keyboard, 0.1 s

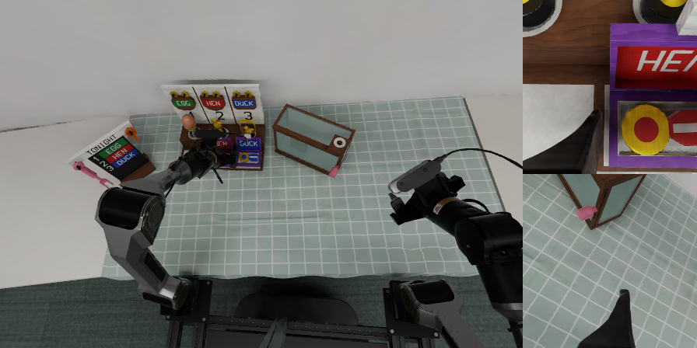R 266 602 212, -8 79 60, 85 -26 46, 66. L -217 818 423, 4 86 50, 100 0 -8, 91. Camera 850, -9 91 40, 100 9 0

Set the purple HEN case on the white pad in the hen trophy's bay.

-
